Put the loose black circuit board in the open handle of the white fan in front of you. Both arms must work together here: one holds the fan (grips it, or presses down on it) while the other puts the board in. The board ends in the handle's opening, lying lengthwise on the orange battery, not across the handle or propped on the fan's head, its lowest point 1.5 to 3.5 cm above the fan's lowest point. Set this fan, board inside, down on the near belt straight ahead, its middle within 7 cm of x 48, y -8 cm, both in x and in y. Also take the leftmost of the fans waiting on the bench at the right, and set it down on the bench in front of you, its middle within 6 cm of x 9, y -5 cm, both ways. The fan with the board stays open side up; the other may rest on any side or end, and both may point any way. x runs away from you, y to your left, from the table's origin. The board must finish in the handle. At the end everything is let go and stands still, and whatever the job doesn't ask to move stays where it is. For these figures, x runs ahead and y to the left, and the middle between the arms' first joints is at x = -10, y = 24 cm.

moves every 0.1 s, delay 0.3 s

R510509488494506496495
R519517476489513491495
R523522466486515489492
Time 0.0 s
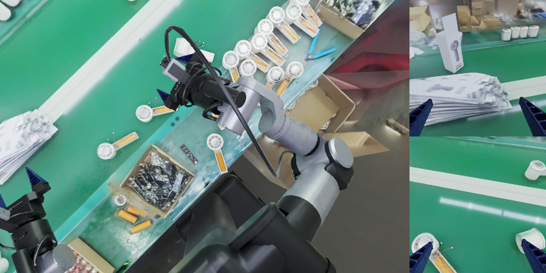C587 R472690306431559543553499585103e571664243 L358689231444525579582503557103e440688129

R524522463485516489495
R526523463485517488492
R525523463485517488494
R525524463484517489492
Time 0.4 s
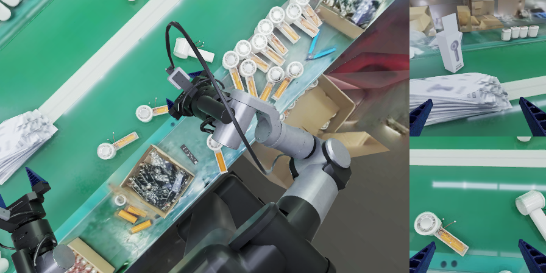C587 R481699295450575543570505572095e569665243 L358689231444525579582503557103e440688129

R525524463484517489495e493496511
R528525461485516488493e499493510
R532527460486515487495
R529526461489511491500
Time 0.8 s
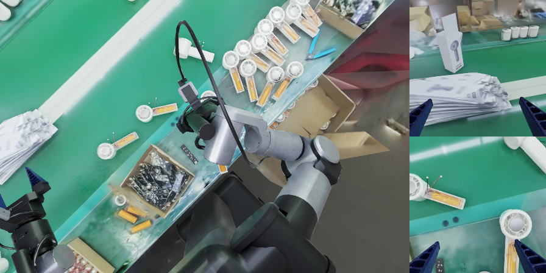C587 R492709280474591533587507548086e566667243 L358689231444525579582503557103e440688129

R525524463492507495500e519493490
R521519471495505497500e523485496
R518515479497502497500
R509507489
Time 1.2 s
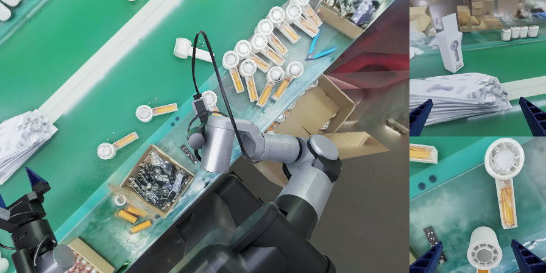C587 R504719264491597521595502532081e568666243 L358689231444525579582503557103e440688129

R503502496e503496501
Re501496504
hold
hold
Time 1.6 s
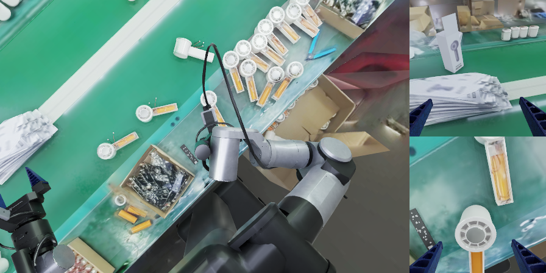C587 R508723259494598519596500529081e573663241 L358689231444525579582503557103e440688129

hold
R498513497
R497526494
R499531493499501499493e501499499
R500530495499501499493e501497503 Le487496487
